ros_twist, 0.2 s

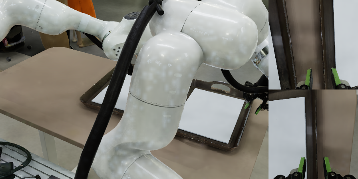R 608 -542 68, 17 29 -94, 5 -96 -29, 32. L 507 -239 67, 20 -29 -94, 5 -95 30, 33. Camera -410 -641 704, 74 43 -52, 51 -86 0

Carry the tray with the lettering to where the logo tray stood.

right_twist: {linear: {x: 0.004, y: -0.024, z: -0.010}, angular: {x: 0.00, y: 0.00, z: 0.00}}
right_gripper: {position: 0.032}
left_twist: {linear: {x: -0.003, y: -0.020, z: -0.014}, angular: {x: 0.00, y: 0.00, z: 0.00}}
left_gripper: {position: 0.032}
